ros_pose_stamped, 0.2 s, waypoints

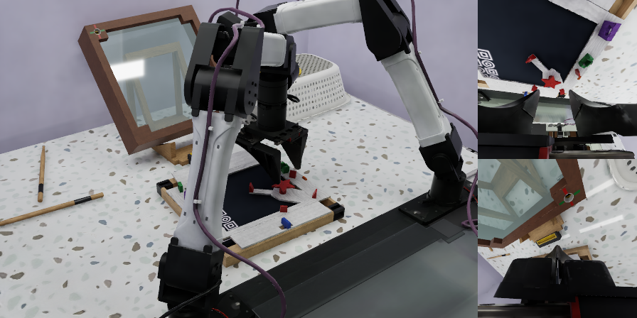R 438 -64 98, 46 4 -89, -43 -86 -26, 0. L 200 -36 81, 1 -1 -100, 27 -96 1, 65. Camera -515 570 654, 71 -49 -51, -57 -82 0
right_pose: {position: {x: 0.4385, y: -0.0640, z: 0.0985}, orientation: {x: -0.939, y: 0.251, z: -0.221, w: 0.081}}
right_gripper: {position: 0.0000}
left_pose: {position: {x: 0.1998, y: -0.0362, z: 0.0805}, orientation: {x: 0.991, y: 0.135, z: 0.003, w: 0.005}}
left_gripper: {position: 0.0652}

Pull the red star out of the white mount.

right_pose: {position: {x: 0.4644, y: -0.0988, z: 0.1444}, orientation: {x: -0.907, y: 0.313, z: -0.250, w: 0.129}}
left_pose: {position: {x: 0.1973, y: -0.0332, z: 0.0921}, orientation: {x: 0.991, y: 0.135, z: -0.003, w: 0.002}}
left_gripper: {position: 0.0662}
